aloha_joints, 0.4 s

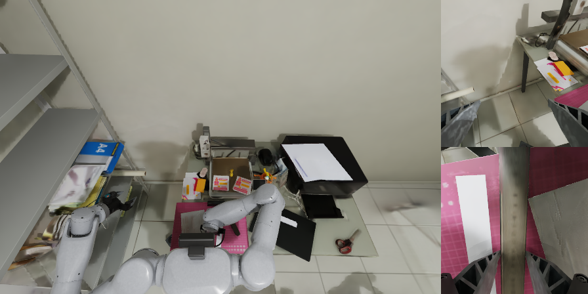R joints -3 -65 -37 -118 -11 18 57, 225 -45 15, 0 0 -100, 18 98 0, 29. L joints 152 -36 -159 -120 -55 42 -37, 350 400 269, 74 -29 -61, -37 -93 0, 83. Camera -77 -55 1219, 63 -3 -78, -1 -100 2
[2.659, -0.632, -2.779, -2.095, -0.964, 0.732, -0.637, 1.00, -0.050, -1.142, -0.638, -2.068, -0.189, 0.322, 0.994, 0.36]

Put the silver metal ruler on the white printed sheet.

[2.659, -0.632, -2.779, -2.095, -0.964, 0.732, -0.637, 1.00, -0.027, -1.134, -0.625, -2.092, -0.174, 0.323, 1.010, 0.25]
